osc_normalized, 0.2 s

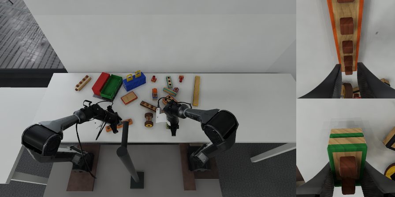R 186 -194 44, 4 -22 -98, 100 -3 5, 31. L 206 121 56, 18 -45 -88, 94 34 2, 19. Camera -175 -37 889, 54 0 -84, 0 -100 0

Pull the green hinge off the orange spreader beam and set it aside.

[-0.003, 0.000, -0.037, 0.005, -0.005, 0.003, 1.00, 0.000, 0.000, 0.000, 0.000, 0.000, 0.000, 0.61]
